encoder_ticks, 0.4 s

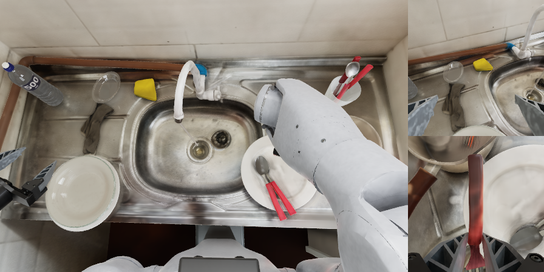R joints -108 94 102 -117 -74 -34 -37, 340 -188 140, 3 -26 -97, -93 35 -12, 13. L joints 3 52 -23 -124 -75 41 -52, 253 403 285, 76 -29 -58, -37 -93 -1, 83. Camera 157 1 837, 26 5 -97, 0 -100 -6
814,3112,3210,720,1208,1660,1632,13,2079,2644,1789,638,1192,2516,1457,83

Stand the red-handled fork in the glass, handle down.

897,2876,3039,680,1349,1918,1874,0,2079,2644,1789,638,1192,2516,1457,83
